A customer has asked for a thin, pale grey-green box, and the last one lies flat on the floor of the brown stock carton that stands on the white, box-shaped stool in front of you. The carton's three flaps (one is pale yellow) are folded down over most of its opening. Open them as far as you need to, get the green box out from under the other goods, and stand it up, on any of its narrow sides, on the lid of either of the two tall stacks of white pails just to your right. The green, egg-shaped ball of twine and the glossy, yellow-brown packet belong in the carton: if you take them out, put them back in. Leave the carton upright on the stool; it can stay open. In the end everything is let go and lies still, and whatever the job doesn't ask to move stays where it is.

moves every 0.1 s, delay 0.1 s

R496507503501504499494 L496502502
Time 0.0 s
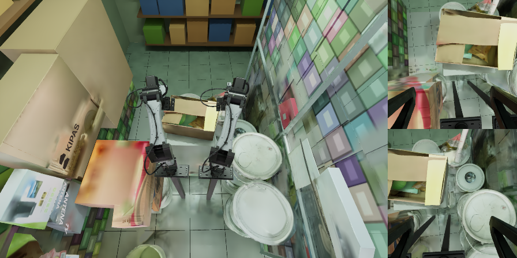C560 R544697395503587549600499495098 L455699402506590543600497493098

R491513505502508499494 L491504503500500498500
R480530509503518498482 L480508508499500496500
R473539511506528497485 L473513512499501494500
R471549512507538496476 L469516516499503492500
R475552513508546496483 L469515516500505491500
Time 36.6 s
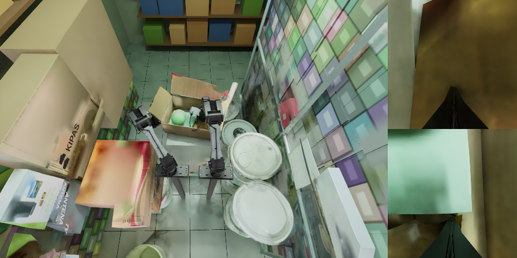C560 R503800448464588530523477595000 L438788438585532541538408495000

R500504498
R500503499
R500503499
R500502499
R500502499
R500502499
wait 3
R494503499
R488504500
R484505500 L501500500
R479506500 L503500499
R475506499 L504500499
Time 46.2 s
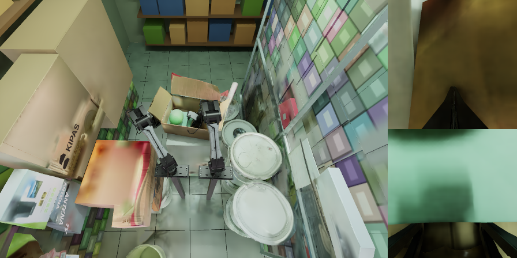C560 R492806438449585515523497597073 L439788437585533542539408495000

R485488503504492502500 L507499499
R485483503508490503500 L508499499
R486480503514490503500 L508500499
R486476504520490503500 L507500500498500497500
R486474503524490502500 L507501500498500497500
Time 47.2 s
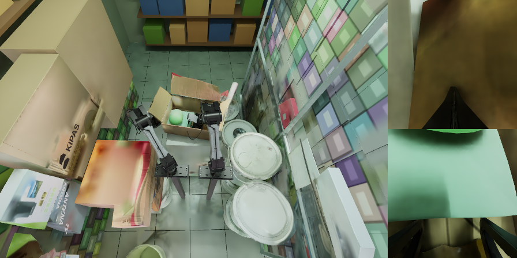C560 R492804439447576537522470593073 L439788437584534543541409493000

R483479505514503499500 L508502500499501497500
R482480505510508501500 L508502500498501497500
R485481508506512504500 L508502500498500497500
R487482511503514506500 L508502500498500497500
R488483511498512508500 L508502499498501497500
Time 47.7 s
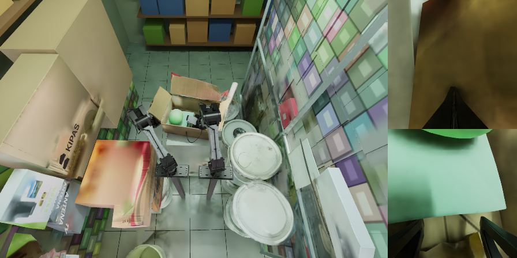C560 R492802439452572550528458586073 L438787437583534543541409492000

R490484511494510510500 L510503498497501496500
R488485511490506512500 L510503498497501496500
R486485510487501513500 L510503497497501496500
R483483509486496514500 L510503497497501496500
R481481509487491517500 L510503498497501496500
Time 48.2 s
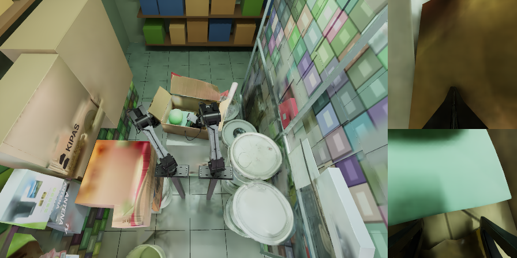C560 R493804439454578543538474589073 L438787437583534543541409492000

R479478509490488518500 L509503498498501496500
R477475508493486519500 L509503498498501496500
R476470508497486518500 L509503499498501496500
R475465508499487518500 L508503499498501497500
R474458508503490518500 L507503499498501497500
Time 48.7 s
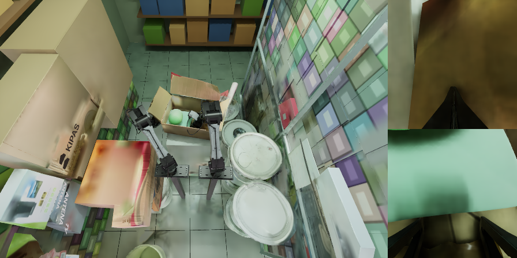C560 R493805438444580522533496594073 L438787437583534543541409493000

R473454509505492519500 L507503500498501497500
R472449509506494520500 L507503500498501497500
R471444509507494521500 L506503500499501497500
R469438510508494522500 L506503500499501496500
R467434510508495523500 L507503500499501496500
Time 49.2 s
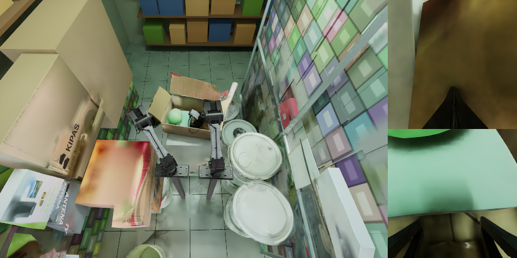C560 R492802439437575520530499596073 L437787437583535543542409493000

R470437509508495521500 L509504500499501496500
R470436507507496521500 L511506499498501496500
R471437507507496520500 L513506498498502495500
R471438507507496520500 L514505499498502495500
R472442506507495517500 L516504499498502494500
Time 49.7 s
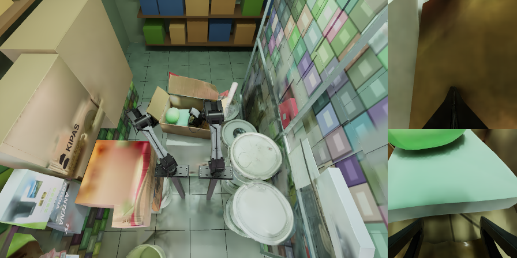C560 R489796440428566523530500595073 L435787438582537544544410493000

R474445505506495516500 L518505498498502493500
R475448504506495515500 L520504499498502492500
R475450504507496514500 L521503499498502492500
R475453503506496513500 L522502500498502492500
R476456502505496511500 L523502500498503491500
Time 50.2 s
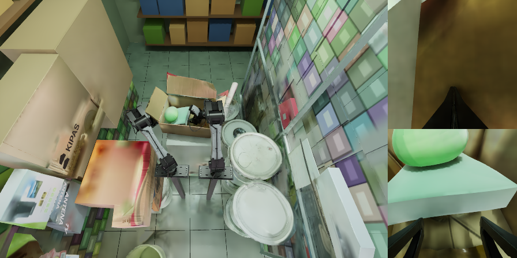C560 R486789442420555525529499596073 L433787437581538544546411494000

R478463500504496508500 L523502499498503491500
R481470499504497505500 L523502500498503491500
R483477498503498502500 L523503500499502491500
R485482497 L523503501499502491500
R486484497 L523503500499502491500
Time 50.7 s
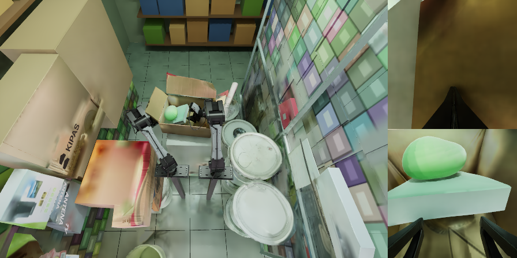C560 R483782443415546525528499596073 L433787437581539544546411494000

R486485496 L523503500499502491500
R487486496 L523503500499502491500
R487486496 L523503500499502491500
R487486496 L523503500499502491500
R487486496 L523503500499502491500
R487486496502498498500 L523503500499502491500
R487487496 L523503500499502491500
R487487496502498498500 L523503500499502491500
R487487496502498498500 L523503500499502491500
R488487496 L523502500499502491500
R487487496502498498500 L523503500499502491500
R487487496502498498500 L523503500499502491500
R500500500500500500500 L500500500500500500500
hold
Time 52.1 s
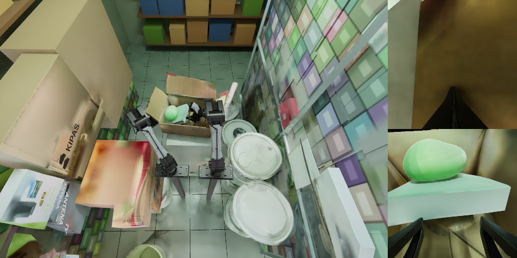C560 R483782443415546525528500596073 L433787437581539544546411494000

hold
R501502501
R503504502500502497500
R504504503500502497500
R504504503500502497500
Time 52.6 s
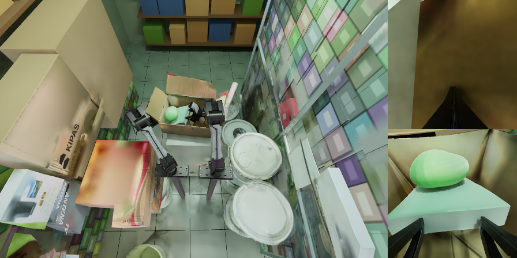C560 R482780443413543523525500597073 L433787437581539544546411494000

R501507504494504493500 L508500499
R498509504488505489500 L514500498
R496508505488500488500 L513501498
R494505506491493489500 L513501498497500497500
R495504506498487490500 L513501498497501496500
R498504505503482490500 L513501499497501496500
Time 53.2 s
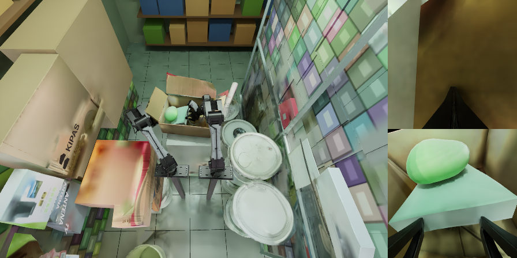C560 R482782442418557511526519595073 L433787437579541546549413492000

R500504504510480490500 L512501499497501496500
R499504503516477492500 L512501499497501495500
R499505501521477494500 L512501499497501496500
R499506500523477496500 L512501499497501496500
R498506499524478498500 L512501499497501496500
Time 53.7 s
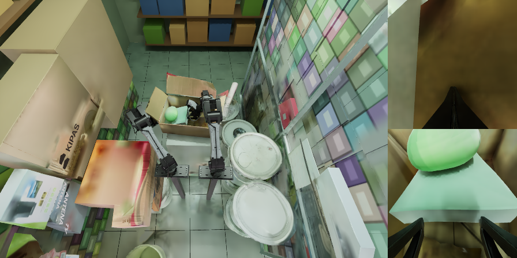C560 R484784444426568499509511599073 L433787437579541546549413492000

R498506499524479499500 L512501499497501496500
R497507498525481500500 L512501499497501496500
R496507495524483500500 L512501499497501496500
R494504491522486501500 L512501499498501496500
R491498490521488501500 L512501499498501496500
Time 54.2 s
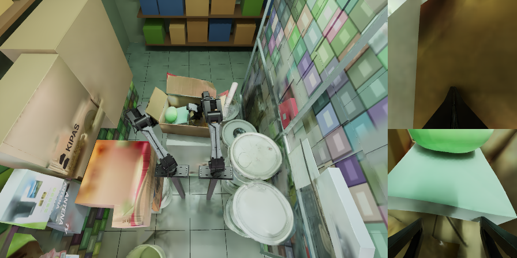C560 R488790447431572508491482598073 L433787437579541545549413492000

R487490490520493501500 L512501499498501496500
R484486491519497501500 L512501499498501496500
R482483490516504501500 L512501499498501496500
R480483490512509501500 L512501499498501496500
R480484490508512502500 L512501499498501496500
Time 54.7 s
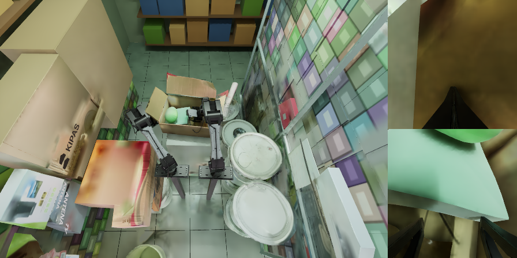C560 R488793448436571529491456589073 L433787437579541545549413492000

R480485490507514504500 L512501499498501496500
R480486491505514505500 L512501499498501496500
R480485491503513506500 L512501499498501496500
R481483493502510507500 L512501499498501496500
R480479497503509508500 L512501499498501496500
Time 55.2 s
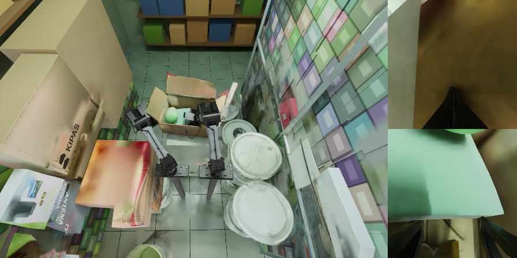C560 R487796446448570549510448585073 L433787437579541545549413492000

R480475500503505509500 L512501499498501496500
R479473501503501509500 L512501499498501496500
R478471502503497510500 L512501499498501496500
R478470502504496510500 L512501499498501496500
R477470502504495510500 L512501499498501496500
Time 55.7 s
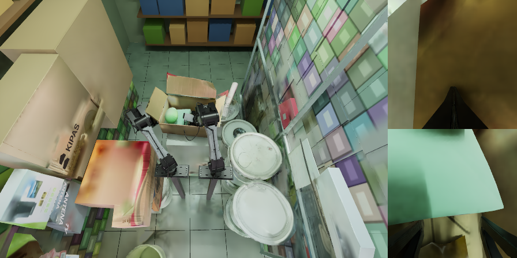C560 R487798445454571554517448584073 L433787437579541545549413492000

R477470502504495510500 L512501499498501496500
R477470502505495510500 L512501499498501496500
R477470502505495510500 L512501499498501496500
R477470502505495509500 L512501499498501496500
R477470502504494509500 L512501499498501496500
R477470502504494509500 L512501499498501496500
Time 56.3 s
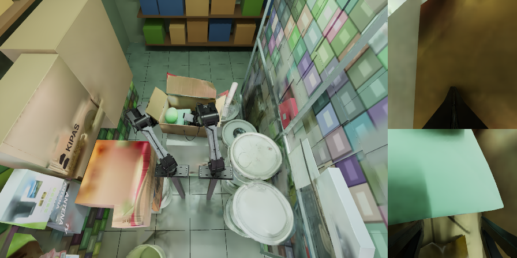C560 R488798445454570554518448583073 L433787437579541545549413492000

R477470502505494509500 L512501499498501496500
R477470502505494509500 L512501499498501496500
R500500500500500500500 L500500500500500500500
hold
R499498500
R498497501
R498496501
R498496501
R498495501
R498496501
R489485503500499507500 L507500499
R480475504499498512500 L513500498
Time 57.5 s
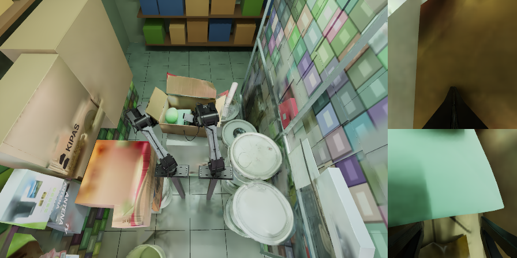C560 R488798444455571554518448584073 L433787437579541546549413492000

R481473504495500517500 L512500498
R481469505491500521500 L512501499497500497500
R480465506488500524500 L511501499498501496500
R479462506487499525500 L511501499498501496500
R479460506488500525500 L511501499498501496500
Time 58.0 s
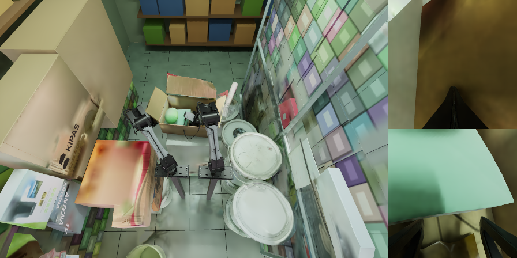C560 R488799443451574546528463589073 L433787437577543547552415492000

R478459507488501525500 L511501499498501496500
R478458506488502524500 L511501499498501496500
R479457505488503524500 L511501499498501496500
R476458503489501524487 L511501499499501496500
R474458500491499523487 L511501500499501496500
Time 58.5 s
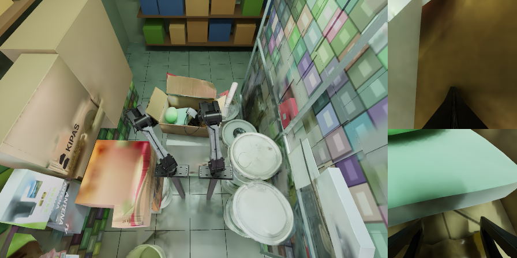C560 R488797442442574534540489591070 L433787437577543547552415492000

R473457499495496521476 L511501499498501496500
R474457498497493520482 L512501499498501496500
R475456497501492517475 L512501499498501496500
R475454498504491514483 L512501499498501496500
R478455501508486511492 L512501499498501496500
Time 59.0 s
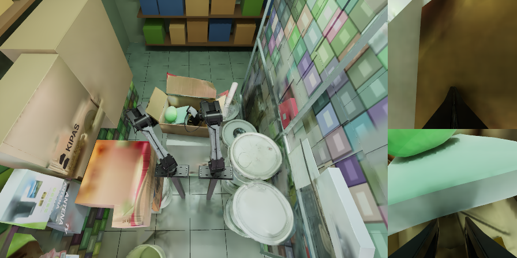C560 R484793438430567525540507591031 L433787437577543547552415492000

R480457504513482508500 L512501499499501496500
R483462505517477507500 L512501499499501496500
R485466506519473506500 L512500499499501496500
R489471506520472506500 L512501499498501496500
R492479506522473507500 L510501499499501496500
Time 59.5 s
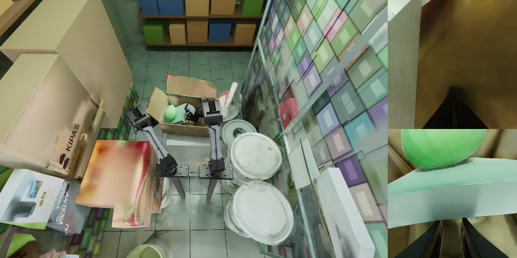C560 R480784439423562514520503598027 L434787437577543547552415492000

R496490500518480506511 L508501500499501497500
R499496496514487505511 L506501500499501497500
R500497495510491504506 L506501500499501497500
R501500492506494504513 L505501501499501497500
R502502490504496504513 L503501502
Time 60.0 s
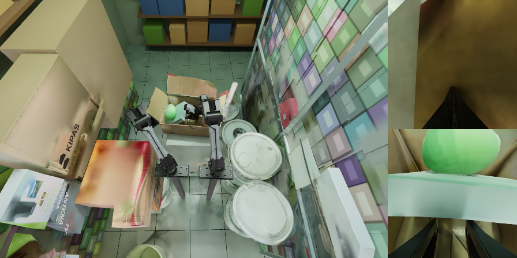C560 R479782440419558509502488599040 L435787436578542546551414493000

R503504488502497503507 L502502503
R503504489500497502500 L501502504
R503502490500497502500 L501502504
R503502491500498502500 L501502504
R503502491 L501502504
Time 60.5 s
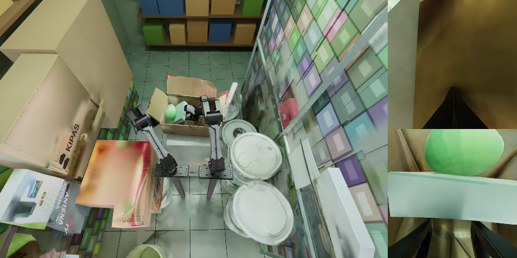C560 R478782439418557509501485599049 L435786436579543545550414495000

R503502491 L501502504
R503502491 L501503504
R503501494 L500504502
R503500497 L500506500
R503499500 L500507499
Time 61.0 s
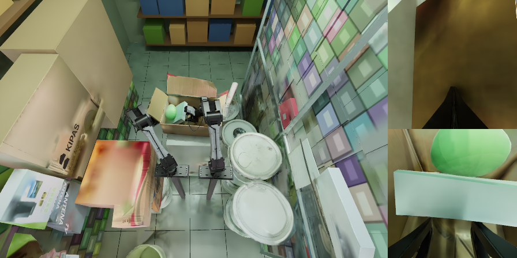C560 R478783437417555507499486599049 L435785437579541545549413492000

R503499501 L500507498
R503499501 L500507498
R503499501 L499507497
R502499502 L499507497
R502499502 L499507497
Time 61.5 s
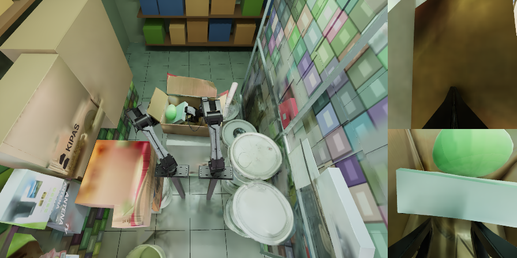C560 R479783436417555507499486599050 L435785437580539546548413491000

R502499502 L499507497
R501498502 L499507497
R501499502 L499507497
R501499502 L499507497
R501498502 L499507497
L499507497
L499507497
L499507497
R500499496499498500517 L499507497
R500500492496496500517 L499507497
R500498491496495500525 L499507497
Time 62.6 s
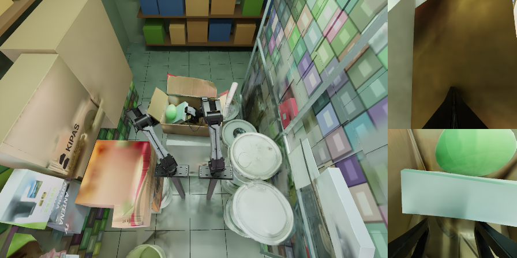C560 R479784434417556504499490599062 L436785437580539546548413491000

R499496494498495501517 L499507497
R497495497497497502513 L499507497
R496493500494500502506 L499507497
R493489501487505503500 L499507497
R492487502480510502500 L499507497
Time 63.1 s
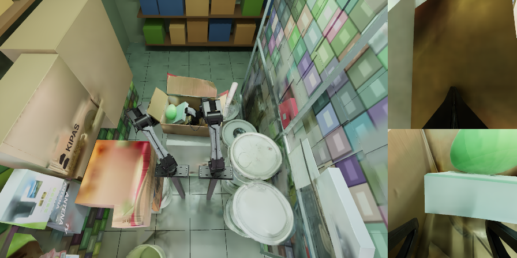C560 R479783430418557497496500600087 L436785437580539546548413491000

R489484503474516502500 L499507497
R487483503470519501500 L499507497
R484480504468522501506 L499507497
R482478505468523501506 L499507497
R481479507469526500500 L499507497
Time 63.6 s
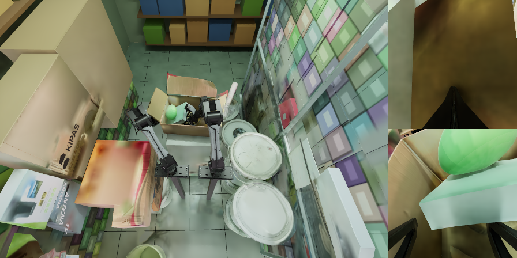C560 R478779429417556495517534593092 L436785437580539546548412491000

R481481507470528499500 L499507497
R483485506469530499500 L499507497
R484489507468531499500 L499507497
R487493509468531500487 L499507497
R490495511468532500487 L499507497
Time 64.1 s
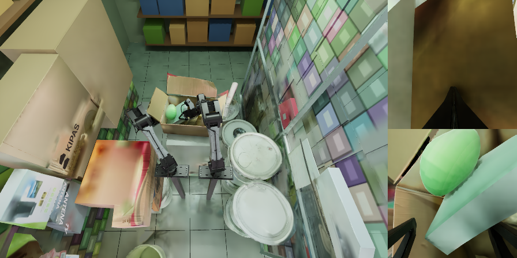C560 R473774433418556506546560565090 L436785437580539546548412491000

R492499511470533501480 L499507497
R493500512471534502486 L499507497
R494503510473534504482 L501507497
R494505509475533505488 L503507496
R491508508482529504491 L505507496
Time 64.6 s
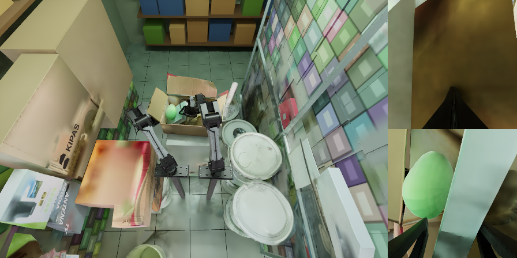C560 R472774439422558521562576521060 L436785438580539546548413491000

R488510507489525502500 L507506494497500501500
R489508505494520498500 L506506493496499500500
R491506503497516496500 L506505493495500500500
R497504501499511495488 L505504492494500501500
R500503501499507496488 L503504493494500501500
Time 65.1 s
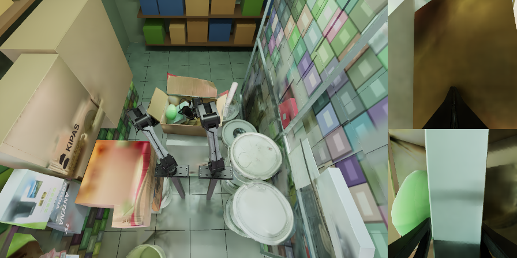C560 R470778441429561535564577497051 L436786438579538548548413488000

R501501501500504497460 L502504493494500501500
R501499501501503498460 L501504493495500501500
R501499501501502499463 L501504493494500501500
R500499501501502499463 L501504493495500501500
R500498501501502499463 L501504494495500501500
